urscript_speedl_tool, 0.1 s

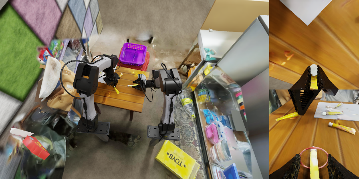R 16 931 526, -97 25 7, 8 2 100, 41. L -130 914 500, 10 97 -21, 85 3 53, 11. Camera 949, 2 89 46, 100 -2 0

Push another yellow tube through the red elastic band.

speedl(in_tool([0.000, 0.000, 0.000, 0.00, 0.00, 0.00]), a=5) # right
rq_move(163) # right
speedl(in_tool([0.009, 0.032, 0.004, -0.16, 0.02, -0.67]), a=5) # left
rq_move(255) # left
